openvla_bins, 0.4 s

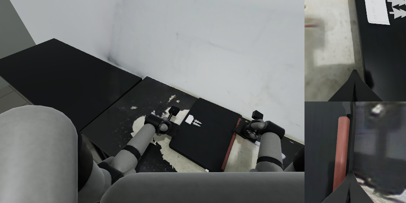R 458 154 801, 3 14 99, 82 56 -10, 0. L 120 151 806, 53 29 80, 74 29 -60, 0. Base. Camera 708, -1 -68 -73

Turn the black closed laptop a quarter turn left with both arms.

124 127 124 126 132 128 0 129 129 122 128 128 129 0 128 128 128
